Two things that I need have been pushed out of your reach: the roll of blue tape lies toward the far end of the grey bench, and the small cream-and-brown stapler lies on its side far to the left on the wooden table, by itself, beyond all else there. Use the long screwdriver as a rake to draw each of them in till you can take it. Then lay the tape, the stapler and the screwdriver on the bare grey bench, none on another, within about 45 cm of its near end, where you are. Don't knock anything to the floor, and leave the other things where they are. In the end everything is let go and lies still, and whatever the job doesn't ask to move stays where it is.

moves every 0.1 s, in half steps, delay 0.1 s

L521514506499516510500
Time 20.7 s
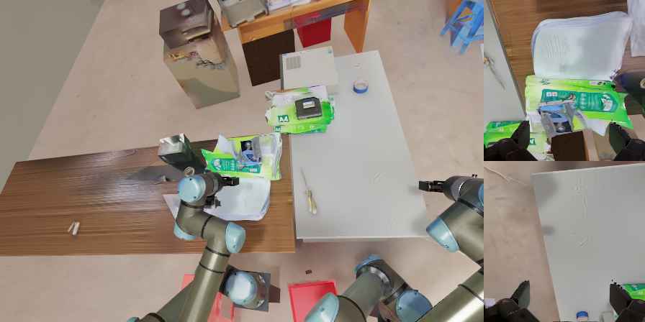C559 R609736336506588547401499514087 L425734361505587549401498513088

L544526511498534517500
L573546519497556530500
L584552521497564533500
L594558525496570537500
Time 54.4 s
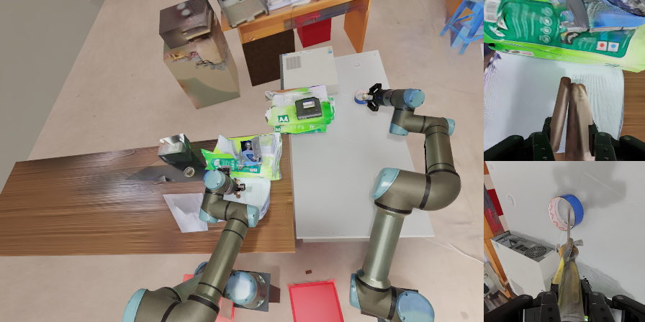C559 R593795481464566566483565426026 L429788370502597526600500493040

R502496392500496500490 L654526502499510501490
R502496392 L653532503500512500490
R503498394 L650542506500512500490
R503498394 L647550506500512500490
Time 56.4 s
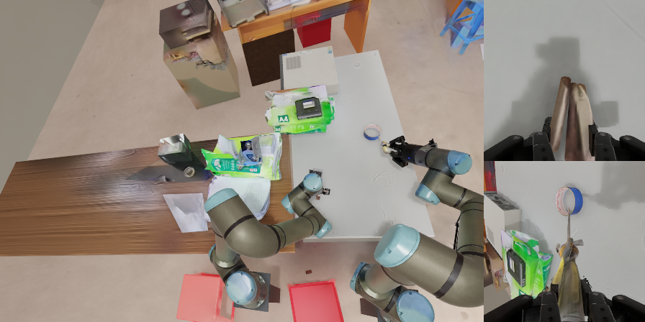C559 R594782397458566562517573434026 L517836377509597525594500467040

L500504500499502501533
L500504500500500500524
L500504500500500500511
hold
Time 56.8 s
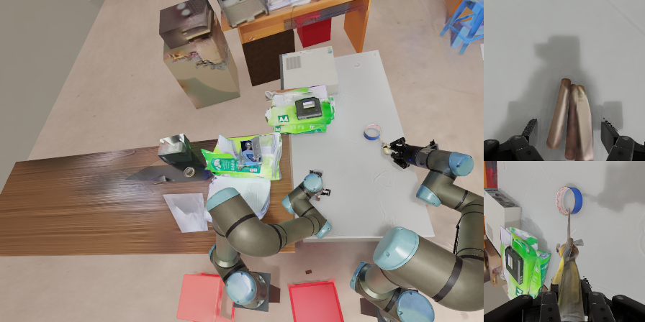C559 R594782397458566562517573434026 L517837377509597524594500466072

hold
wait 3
R504510493508488491490 L498470496
R508520486516476482490 L497442492
R515534475526460469490 L485398484
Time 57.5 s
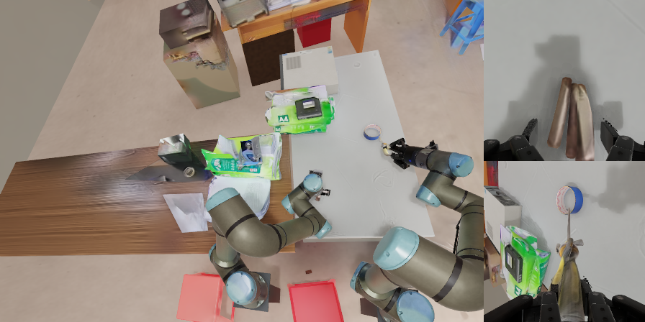C559 R595783396458565563525575439026 L517833376508597524594500466072

R516540471530452465490 L475378480
R516546465534448461490 L443372476
R516546465535448462490 L420384477
R516546465534448461490 L402396476
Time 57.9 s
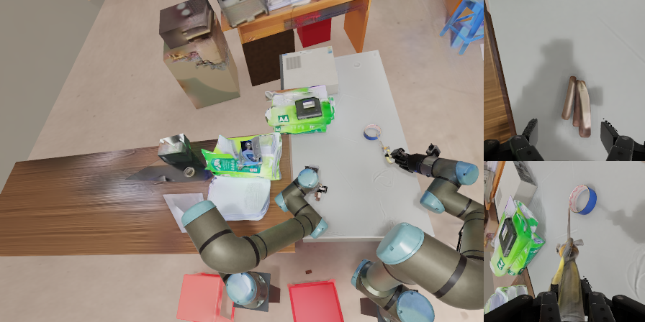C559 R597791390453563562558575468026 L508811372508597524594500466072

R517546467534446461490 L400398475
R517546467534446461490 L402402476
R517546467534446461490 L406406478
R516546465534448461490 L427428484
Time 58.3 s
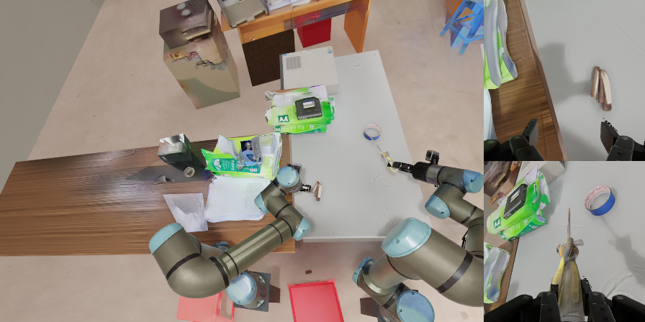C559 R601799384448562559580559508026 L490794367508597524594500466072

R516548465534448461490 L447446489
R517548464534448461490 L474472495
R517546467534446461490 L491486497
R516546465534446461490
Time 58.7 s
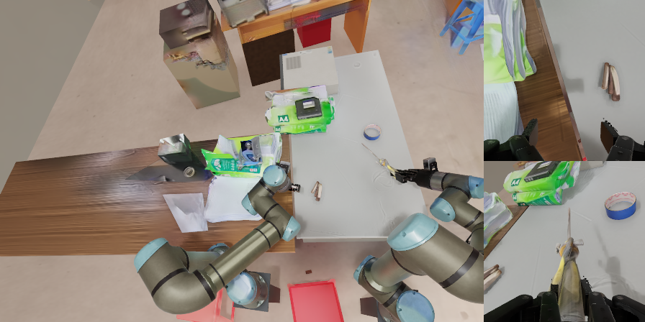C559 R603807378445563555583532546026 L483787366509597524594500466072

R517548467534446461490
R514562450534448472490
R506576435532450483490
R498578435523462499490
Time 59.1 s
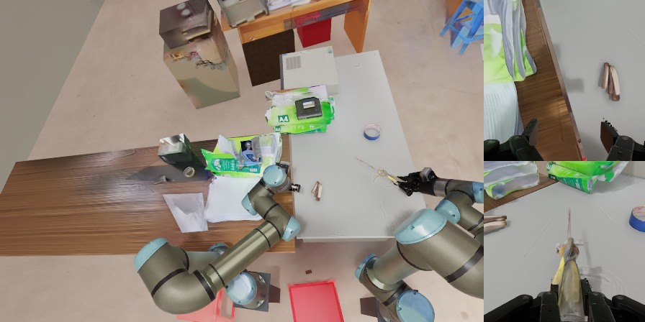C559 R606818369440563549565503576026 L483787366509597524594500466072

R494568448514474505490
R495552468504488507490
R498542482502494504490
R498536493
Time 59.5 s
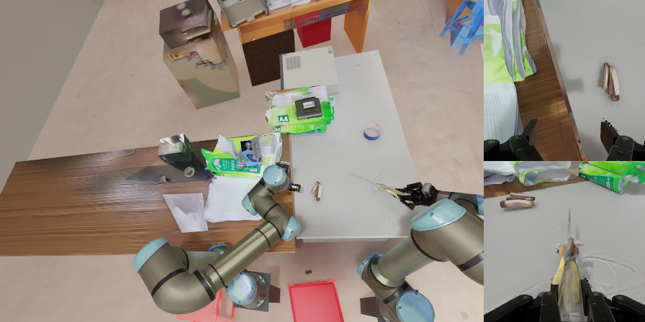C559 R605828362433558545556500583026 L483787366509597524594500466072

R501538496
R500538497
R501536499
R499524499500498500536
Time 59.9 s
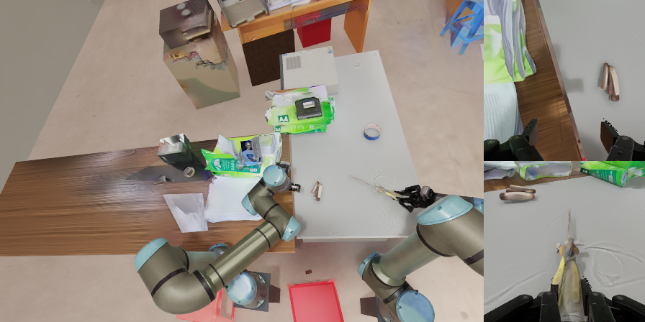C559 R605834362432558545556500583026 L483787366509597524594500466072

R501512499500498500536
R501504499500500500536
R500502500499500501528
R500502500499500501516
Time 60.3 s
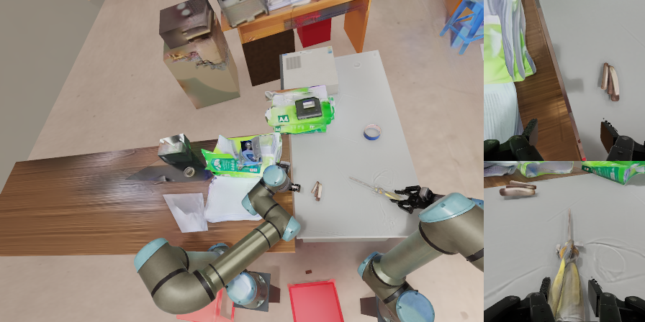C559 R605836362432558545555500583057 L483787366509597524594500466072

R500502500500500500505
hold
hold
hold
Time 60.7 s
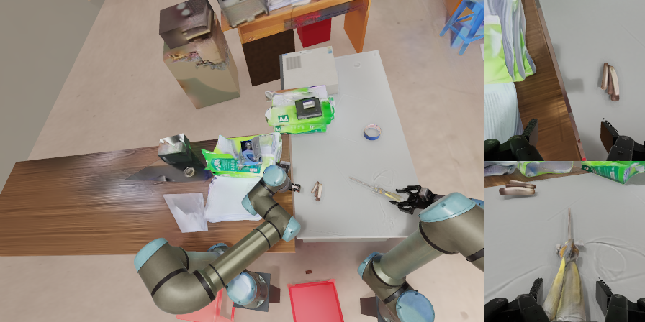C559 R605836362432558545555500583062 L483787366509597524594500466072

hold
R501470501
R501442501
R502406518497504497480
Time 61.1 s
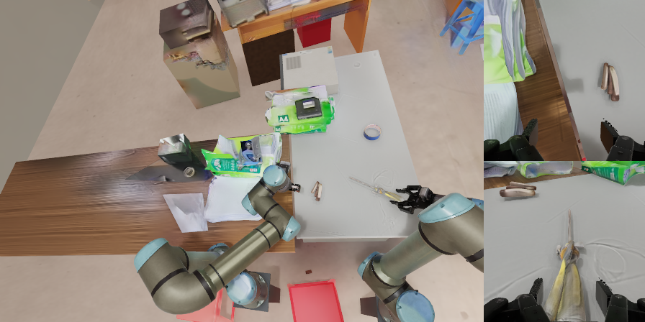C559 R605831362432558545555500583062 L483787366509597524594500466072

R503392535493508496480
R507420583481520488481
R511458617475528482495
R511492641468534478500
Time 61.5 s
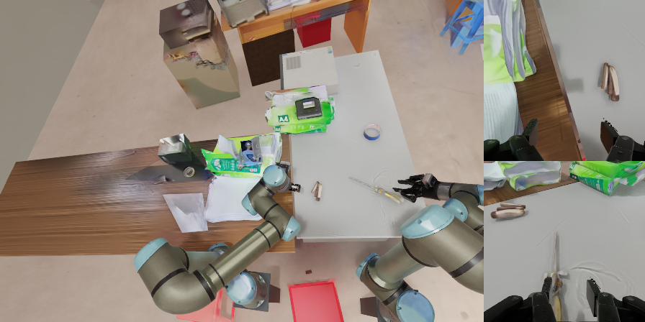C559 R606817375441567546564504577042 L483787366509597524594500466072

R512494640470534480500
R512498640468534478500
R513498641470534480500
R513498641468534478500
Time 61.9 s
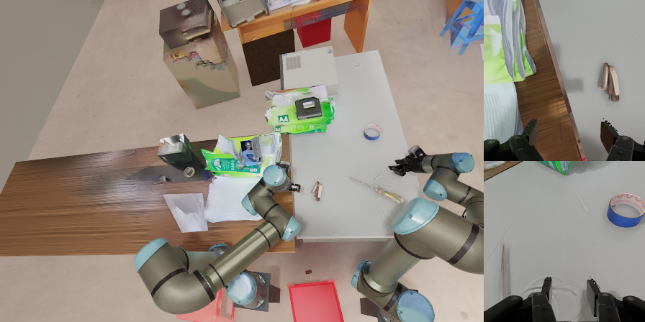C559 R609816401461582541580508560042 L483787366509597524594500466072

R513498641468534478500
R512498640468534478500
R510498638470534480500
R510498630472532480500
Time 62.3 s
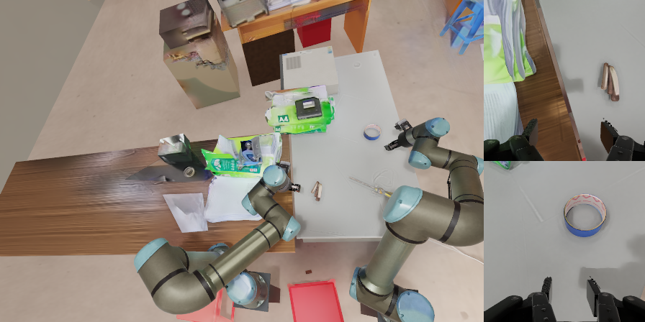C559 R612815427481593530592506539042 L483787366509597524594500466072

R510500624472530480500
R506502596478524485500
R504502572483518489500
R501502534491508495500
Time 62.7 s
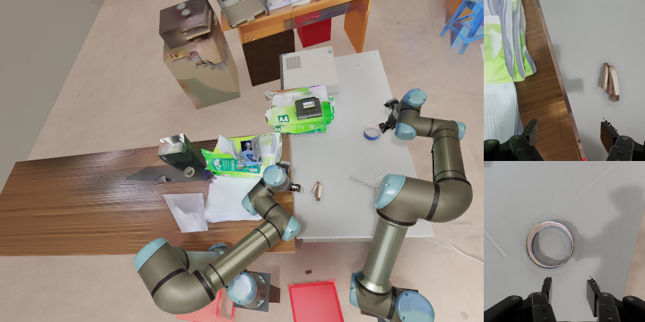C559 R613814445495598518597501523042 L483787366509597524594500466072

R499502516
R499504499
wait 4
R494526519
R490552537
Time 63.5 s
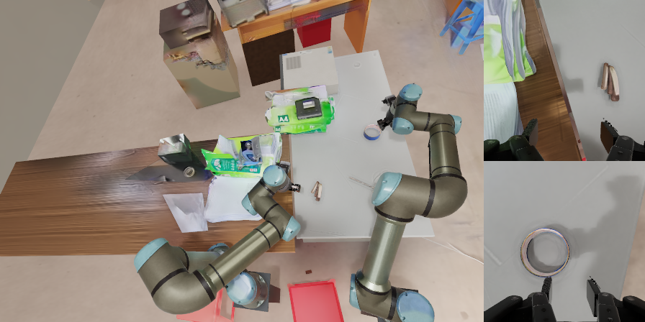C559 R613815448496599517598500522042 L483787366509597524594500466072

R486576553
R486578553
R490570537
R495556520
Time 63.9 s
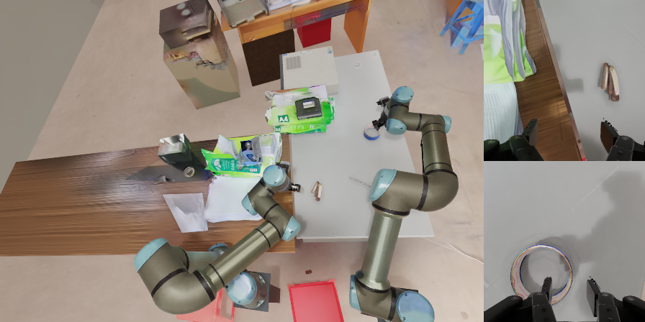C559 R611829457496599517598500522042 L483787366509597524594500466072

R499548507
R499548504
R499532501500502500460
R500516500500502500460
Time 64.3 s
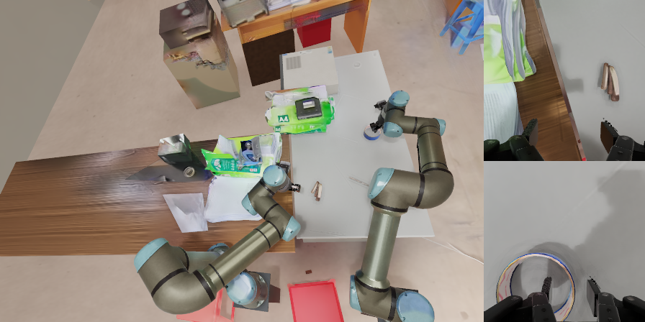C559 R611837458496598517598500522041 L483787366509597524594500466072

R500504500500500500460
R500502500500500500473
R500502500500500500488
R500502500500500500492
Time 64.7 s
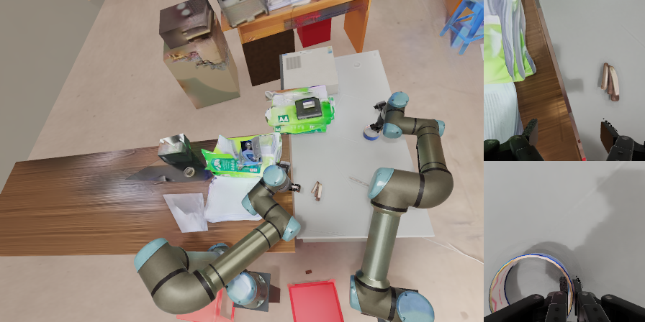C559 R611837458496598517598500521008 L483787366509597524594500466072

R500502500500500500492
R500502500500500500492
R500472500
R500442497
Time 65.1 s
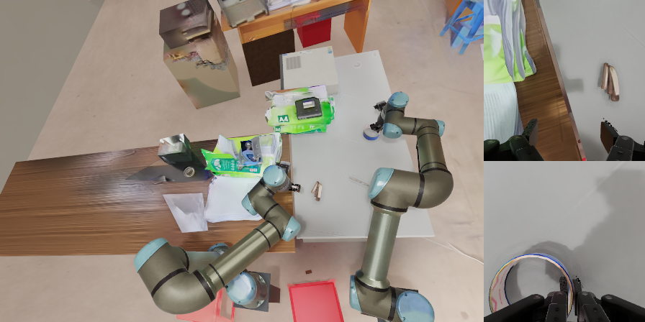C559 R611837458496599517598500521008 L483787366509597524594500466072

R503426459
R504428422
R507458378
R507480364
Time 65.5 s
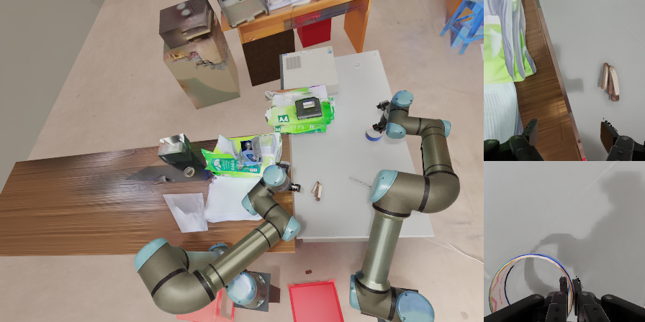C559 R611826446496599516598500521008 L483787366509597524594500466072

R508494354
R508494357
R507494364
R507496370
